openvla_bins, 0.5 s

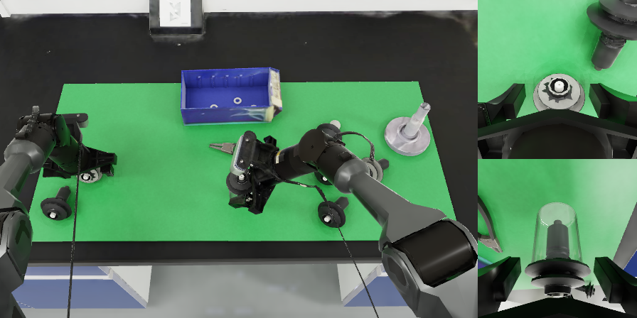R 5 47 859, -62 27 74, -21 84 -49, 81. L -335 29 920, 1 35 94, -100 5 -1, 81. Camera 849, -1 -50 -87

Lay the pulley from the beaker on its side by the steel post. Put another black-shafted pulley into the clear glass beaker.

128 128 129 128 128 128 80 128 128 128 128 128 128 80
